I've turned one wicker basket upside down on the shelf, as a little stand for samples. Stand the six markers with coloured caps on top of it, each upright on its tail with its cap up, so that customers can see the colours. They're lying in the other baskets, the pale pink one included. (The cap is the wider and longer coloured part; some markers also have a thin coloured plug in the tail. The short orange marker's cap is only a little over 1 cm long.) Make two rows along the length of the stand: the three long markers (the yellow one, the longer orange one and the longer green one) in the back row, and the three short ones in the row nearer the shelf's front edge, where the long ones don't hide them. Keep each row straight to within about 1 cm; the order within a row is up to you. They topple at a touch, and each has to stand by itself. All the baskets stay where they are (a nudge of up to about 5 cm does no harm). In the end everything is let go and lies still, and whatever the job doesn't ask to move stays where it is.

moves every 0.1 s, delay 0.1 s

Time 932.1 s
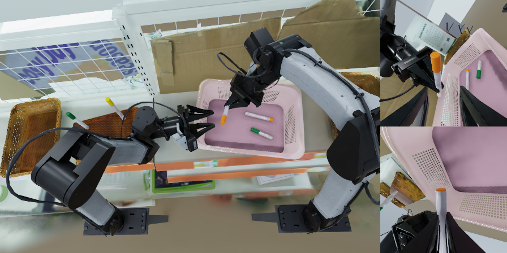C566 R520654333443581487575544451011 L509649320599499515510583446043

L504494507
L502496505
L501499503
hold
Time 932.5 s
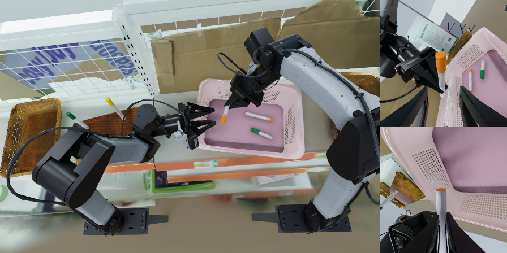C566 R520654333443581487575544451011 L509648321599498515510584447043

hold
hold
hold
L508499500
L517498501
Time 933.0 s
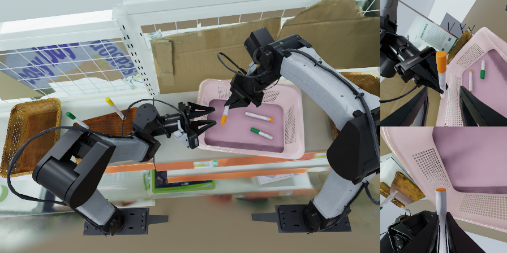C566 R520654333443581487575544451011 L510648322599498515510584447043

L524498501
L524498502
L519499503
L514499504
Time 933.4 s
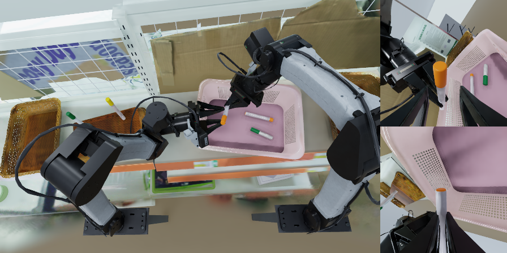C566 R520654333443581487575544451011 L517648322599498514509584446043

L507499503500499500492
L503499502500499500492
L501499500500499500492
hold
